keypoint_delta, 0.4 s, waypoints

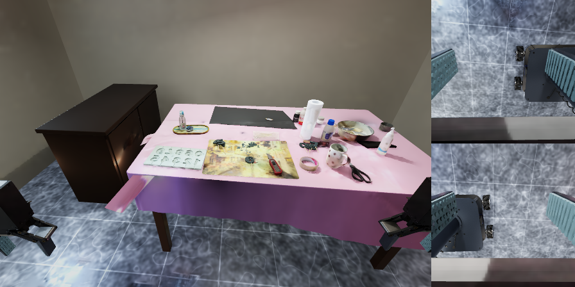R 442 471 276, -1 100 2, 100 1 -5, 84. L -432 468 267, -1 100 0, 100 1 -1, 84. Base. Head 0 32. Camera 649, 0 54 84, 100 1 0

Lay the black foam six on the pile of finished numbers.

R500500500500500500500500500 L500500500500500500500500500 B517493523
